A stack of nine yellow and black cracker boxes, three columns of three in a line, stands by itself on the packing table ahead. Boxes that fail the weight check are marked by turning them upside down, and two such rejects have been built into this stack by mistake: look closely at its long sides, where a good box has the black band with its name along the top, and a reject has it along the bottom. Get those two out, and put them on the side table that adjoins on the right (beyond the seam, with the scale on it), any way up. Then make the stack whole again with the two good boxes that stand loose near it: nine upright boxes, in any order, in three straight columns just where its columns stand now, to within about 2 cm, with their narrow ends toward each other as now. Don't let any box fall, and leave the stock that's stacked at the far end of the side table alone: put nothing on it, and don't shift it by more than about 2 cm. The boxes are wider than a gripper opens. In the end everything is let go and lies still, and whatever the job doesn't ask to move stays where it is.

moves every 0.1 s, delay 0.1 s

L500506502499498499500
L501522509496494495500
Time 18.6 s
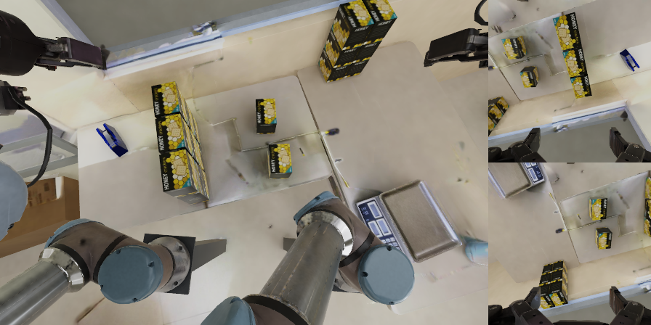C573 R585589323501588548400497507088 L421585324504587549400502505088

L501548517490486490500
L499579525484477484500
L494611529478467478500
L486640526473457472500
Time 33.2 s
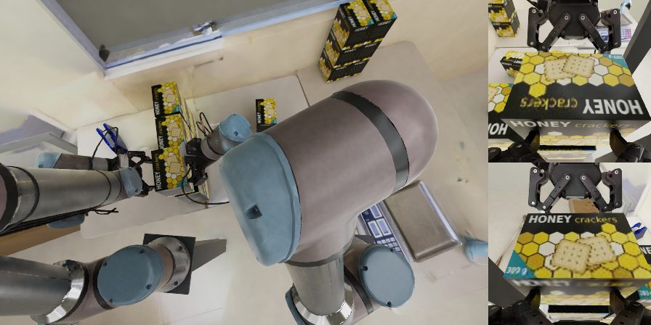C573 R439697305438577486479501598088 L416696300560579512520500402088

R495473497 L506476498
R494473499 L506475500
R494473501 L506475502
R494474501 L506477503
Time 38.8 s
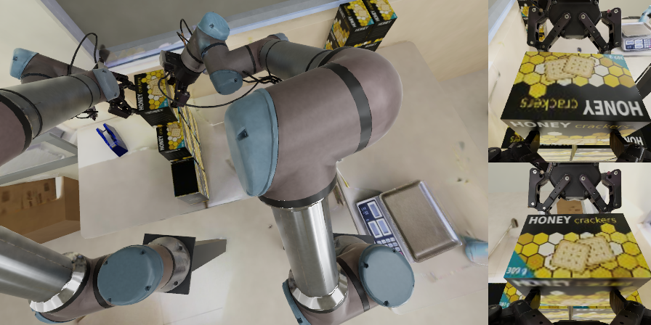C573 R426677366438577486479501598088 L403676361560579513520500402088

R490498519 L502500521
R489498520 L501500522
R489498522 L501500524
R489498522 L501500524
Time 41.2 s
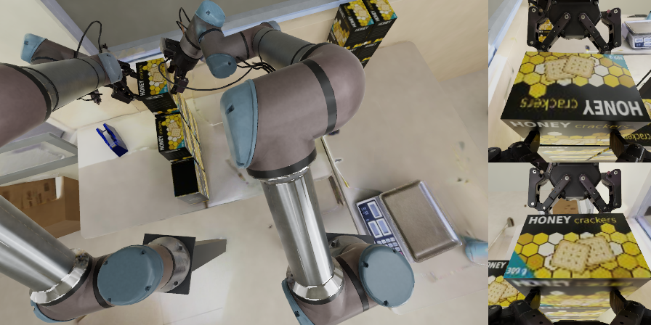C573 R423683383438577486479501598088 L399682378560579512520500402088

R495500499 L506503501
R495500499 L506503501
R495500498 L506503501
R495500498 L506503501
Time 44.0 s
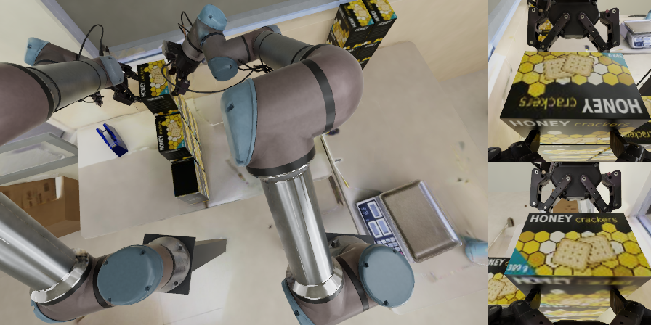C573 R423686382437577486479501598088 L399685377561578512520500402088

R517502497 L484504489499500499500
R515502494 L486505488
R514504492 L487507485498500499500
R513505489 L489508483
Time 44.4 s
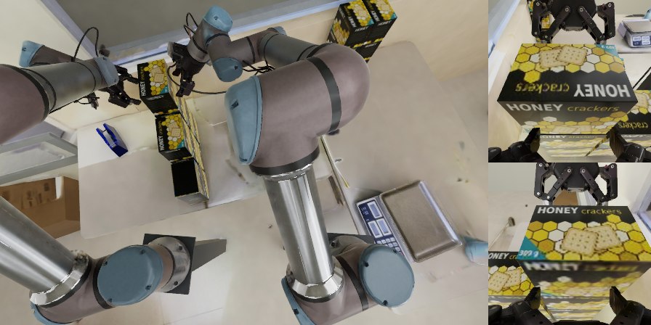C573 R427687382437577486479501598088 L395686375561578512520499402088

R513506488 L490509480497500499500
R513506486 L490510479497500499500
R512506487 L491509480497500499500
R511506486 L492510480497500499500
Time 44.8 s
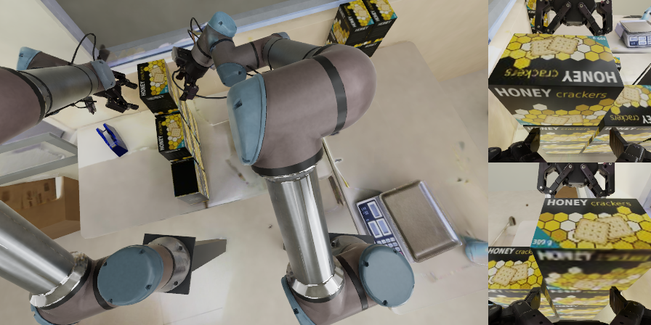C573 R430688379437577486479501598088 L393688371562578510520497402088

R510507485 L494510479497500499500
R510508484 L495510478
R509508483 L495511478497500499500
R508506486 L496508482
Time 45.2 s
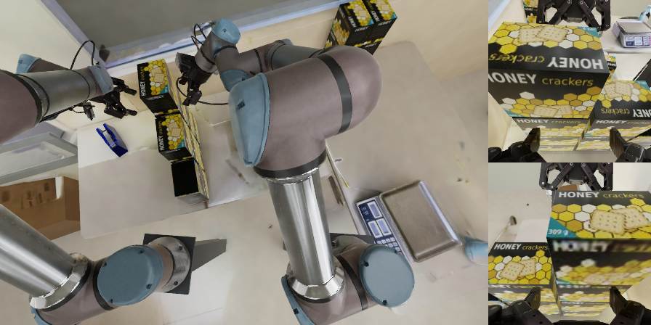C573 R432691375437577486479501598088 L391690366563577508520495402088

R507506486 L498508482
R506507485 L499508482498500499500
R506508483 L500509480
R506508482 L501510480498500499500
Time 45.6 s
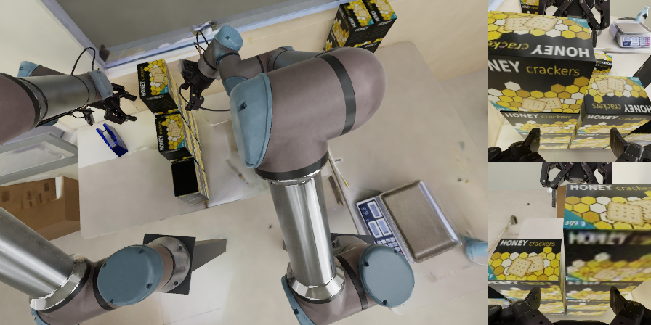C573 R434693371437577486479501598088 L391692361563577507520493402088

R506508481 L501510479
R505509481 L502510479498500499500
R505509480 L503510479
R504509480 L504510479498500499500
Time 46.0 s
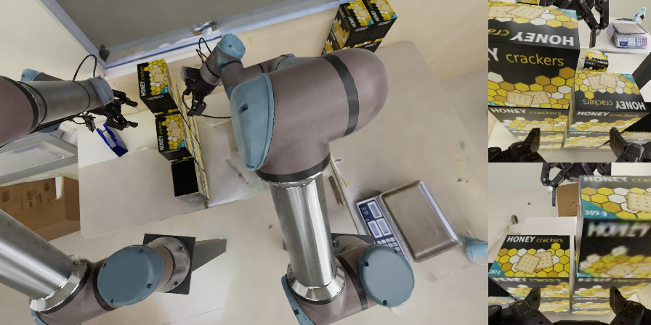C573 R436696366437577486479501598088 L391695356564577505520491402088

R504509480 L504510479
R504509479 L505511479498499499500
R504509479 L505511479498499500500
R504509479 L505511479498500500500
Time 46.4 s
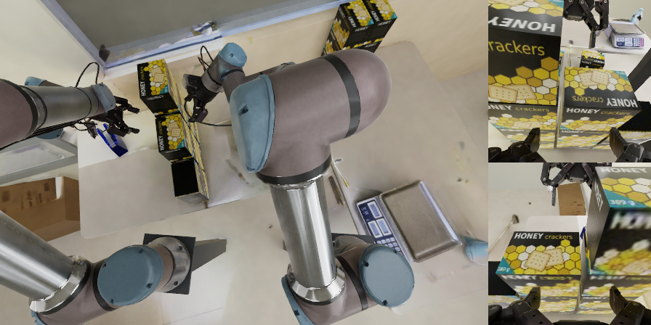C573 R436698361437577486479501598088 L392698351565576504520489403088

R504510479 L505510479497500500500
R503507484 L503508483
R503507484 L504508483
R503507484 L504508483498500499500
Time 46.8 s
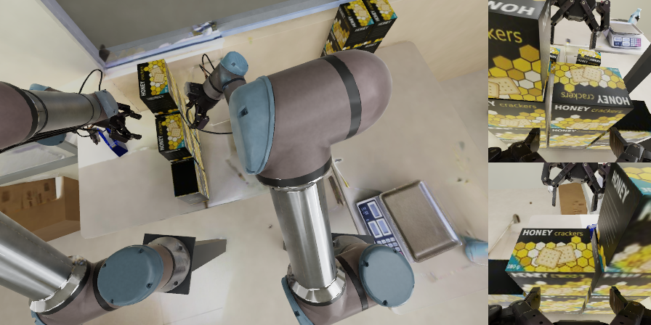C573 R437701356437577486479501598088 L394701346565576503520486403088

R503508483 L505509482
R503509481 L505510481
R503510480 L505511480498500499500
R503510480 L506511479
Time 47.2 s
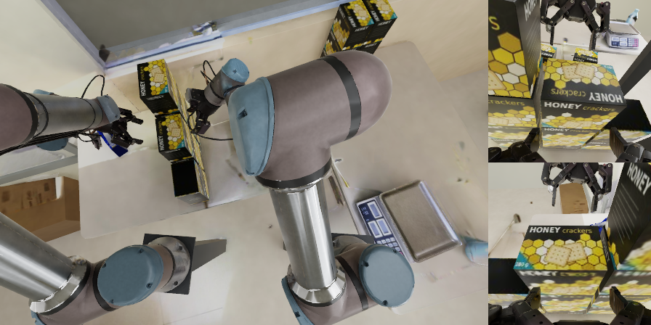C573 R438703352437577486479501598088 L395703342565576501520485403088

R503510480 L506511479498500499500
R504510480 L506512479497500499500
R503507484 L504510483
R503508484 L504510483
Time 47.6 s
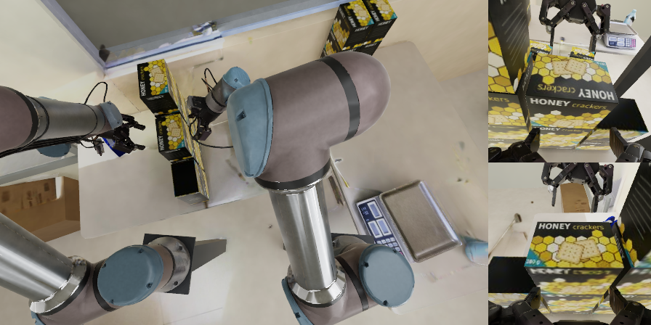C573 R439706347437577486479501598088 L396705337566575500519483403088

R503508483500500499500 L504510482
R503509482 L505511481498500500500
R503510481 L506511480
R504510480 L506512479497500500500
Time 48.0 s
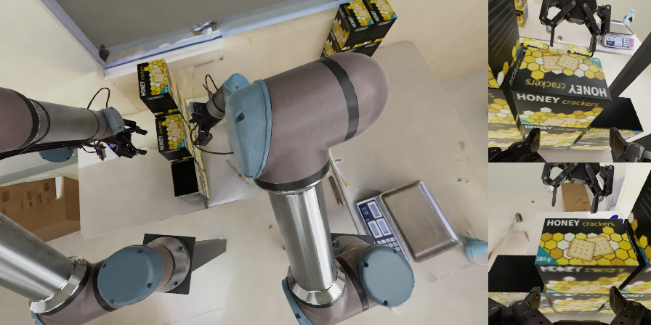C573 R439708343437577486479501598088 L397708333566575499519482404088

R504511480 L506512479
R504511479 L506512478497500499500
R504512479 L506512478
R503509483 L504509483
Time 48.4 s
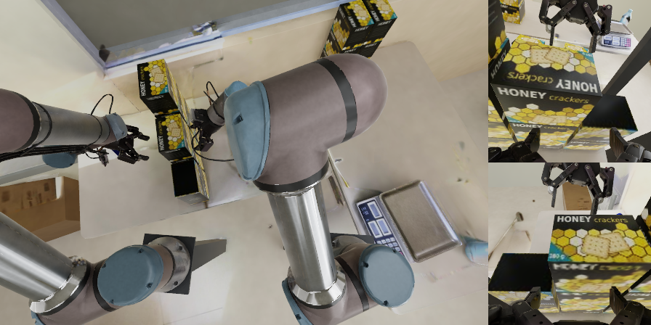C573 R440711338438577486479501598088 L399710328567575497519479404088

R503510483 L504509483498500499500
R503510483 L504510483
R503511482 L505510482497499499500
R503511481 L506511480
